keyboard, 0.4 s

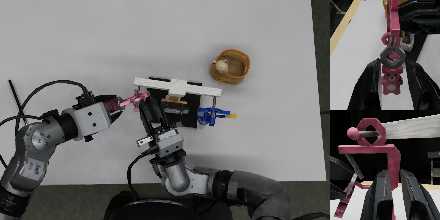R -36 836 176, -35 -29 89, 91 11 40, 13. L -100 841 165, 71 53 46, 35 29 -89, 28. Camera 1028, 0 98 18, 100 0 0

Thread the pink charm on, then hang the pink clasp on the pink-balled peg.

R> a1 s1 x13 L> d7 f7 w5 i2 e1 l4 x28
